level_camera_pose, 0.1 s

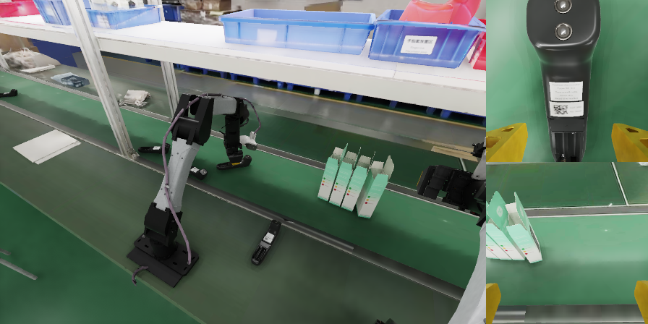R 432 330 339, 39 55 74, 88 2 -48, 94. L -41 593 805, 0 100 0, 24 0 -97, 58. Camera 636, 0 61 80, 100 0 0
R608582335539555574588502452094 L490648451500600500524500403058

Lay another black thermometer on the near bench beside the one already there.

L490651452499600499524499403058
